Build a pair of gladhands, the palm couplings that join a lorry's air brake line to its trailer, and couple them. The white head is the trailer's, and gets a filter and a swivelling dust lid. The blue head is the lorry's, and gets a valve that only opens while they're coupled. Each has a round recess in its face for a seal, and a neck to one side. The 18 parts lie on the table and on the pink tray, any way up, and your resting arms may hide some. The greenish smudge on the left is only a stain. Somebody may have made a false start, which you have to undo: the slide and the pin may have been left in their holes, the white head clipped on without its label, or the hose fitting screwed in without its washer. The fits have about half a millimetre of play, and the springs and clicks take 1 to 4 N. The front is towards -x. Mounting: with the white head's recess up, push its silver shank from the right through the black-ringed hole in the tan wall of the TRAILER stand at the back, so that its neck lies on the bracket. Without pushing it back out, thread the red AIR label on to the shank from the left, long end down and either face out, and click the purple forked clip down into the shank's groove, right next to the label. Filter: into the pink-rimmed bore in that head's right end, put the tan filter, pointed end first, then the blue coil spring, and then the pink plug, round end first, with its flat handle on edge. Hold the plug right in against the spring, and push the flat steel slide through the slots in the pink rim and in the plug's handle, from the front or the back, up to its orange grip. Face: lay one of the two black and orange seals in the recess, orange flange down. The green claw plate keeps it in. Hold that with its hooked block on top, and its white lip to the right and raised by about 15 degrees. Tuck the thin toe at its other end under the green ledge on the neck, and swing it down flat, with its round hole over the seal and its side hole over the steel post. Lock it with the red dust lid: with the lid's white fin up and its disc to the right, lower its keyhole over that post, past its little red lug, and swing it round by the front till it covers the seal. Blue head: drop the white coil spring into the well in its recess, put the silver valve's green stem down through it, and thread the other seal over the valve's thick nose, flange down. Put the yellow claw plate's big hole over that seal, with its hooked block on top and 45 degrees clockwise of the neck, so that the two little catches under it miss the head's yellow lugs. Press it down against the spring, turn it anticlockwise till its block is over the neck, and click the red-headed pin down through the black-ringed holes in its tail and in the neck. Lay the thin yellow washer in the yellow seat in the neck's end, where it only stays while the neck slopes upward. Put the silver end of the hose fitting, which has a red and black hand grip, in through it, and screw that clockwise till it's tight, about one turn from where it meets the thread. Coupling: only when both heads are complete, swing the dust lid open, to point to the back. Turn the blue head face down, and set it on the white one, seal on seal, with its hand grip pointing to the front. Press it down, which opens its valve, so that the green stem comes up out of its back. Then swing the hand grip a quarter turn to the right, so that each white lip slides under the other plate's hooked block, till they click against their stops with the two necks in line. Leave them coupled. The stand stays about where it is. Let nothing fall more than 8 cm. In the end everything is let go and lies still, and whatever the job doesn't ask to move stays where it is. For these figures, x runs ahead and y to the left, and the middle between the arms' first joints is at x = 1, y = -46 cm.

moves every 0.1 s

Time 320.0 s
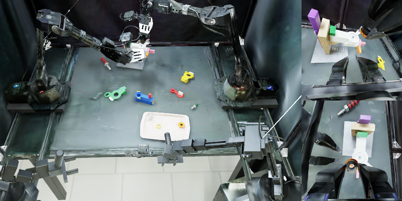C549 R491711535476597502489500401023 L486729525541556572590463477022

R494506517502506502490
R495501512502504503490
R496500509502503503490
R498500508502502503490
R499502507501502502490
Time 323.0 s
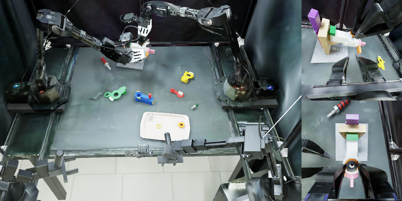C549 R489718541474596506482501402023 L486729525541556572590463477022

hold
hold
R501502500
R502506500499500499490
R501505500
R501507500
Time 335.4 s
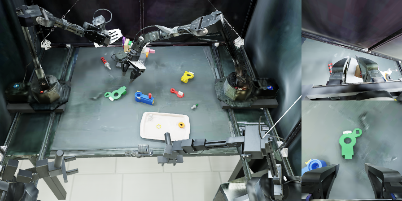C549 R470738492459586469561500421053 L449721553511556582592463513022

R497517487498496500500
R496516490
R495512491499498501500
R495510492
R496510493499498501500
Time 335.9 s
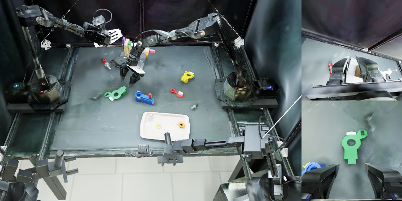C549 R469742488460585466564500423053 L449721553511556582592463513022

R495509493
R496509494499498500500
R497507494
R498505495
R499504497
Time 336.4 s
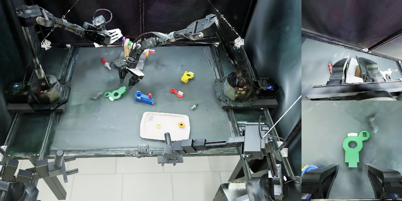C549 R468744487460585465565500424053 L449721553511556582592463513022

R499503497
R499503498
R500503498
R499502498
R499503498
R500503498
R500503498
R500503498
R500503498
R500504498
R499502498
R500503498
R498507496
R496511495
R497510495
R496509495
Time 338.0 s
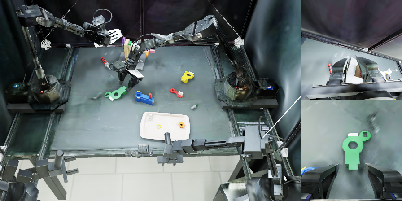C549 R467747486461585465565499424053 L449721553511556582592463513022

R496509495
R496510495
R495509495
R496510496
R495510495
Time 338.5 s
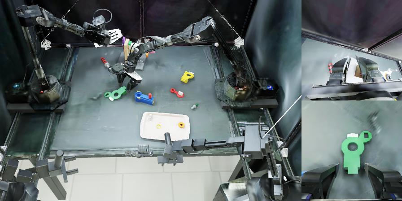C549 R466750485461585465565499424053 L449721553511556582592463513022

R497507496
R498505497
R499503498
R499503498
R499503498
R499503498
R499503498
R500502498
R500502498
R499502498
R500502498
R500502498
R500502498
R500502498
R500502498
R500503498
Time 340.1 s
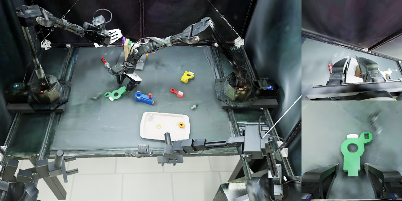C549 R465751484460585465566499424053 L449721553511556582592463513022

R500503499
hold
hold
hold
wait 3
R500500500500500500460
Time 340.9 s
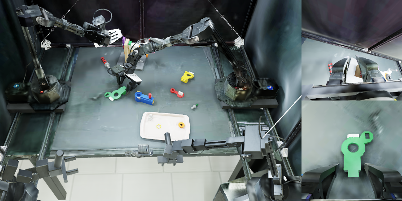C549 R465751484461585465566499425046 L449721553511556582592463513022

R500500500500500500460
R500500500500500501460
R500500500500500500467
R500500500500501500467
R501500500500500500467
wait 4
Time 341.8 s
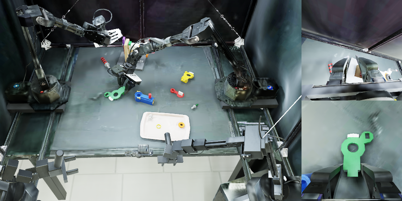C549 R465751484460585465566500425033 L449721553511556582592463513022

R501493500 L505488493496501499538
R501485500 L511477487491503497538
R506473499506496496490 L520463479486505494525
R509459499512491495490 L527456474483507492506
R509458498515488495490 L529458471483507491500
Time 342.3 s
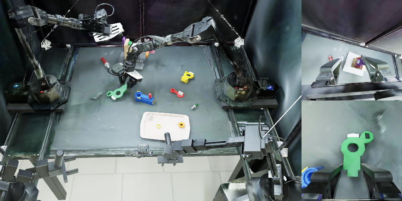C549 R468746484469590469570500429033 L453713546516570569592465514059

R508464498516488496490 L528461471483507491500
R506475500513491497490 L523469477487505492500
R506475501513491497490 L523470476486506492500
R507473502514490496490 L525469473485507492500
R505475501511492498490 L521473478488506493500
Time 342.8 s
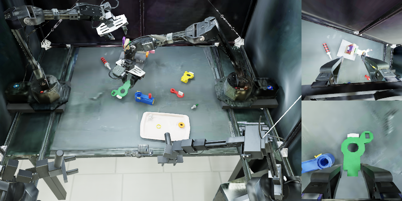C549 R473739483482597483581505442033 L462703536526583549591462516059

R506475499512491497490 L522474477487506493500
R508473500514490496490 L526472473485507493500
R505476500511492498490 L521478480488505494500
R505475500512492498490 L522482478487506494500
R508474502514490496490 L525482474484507493500
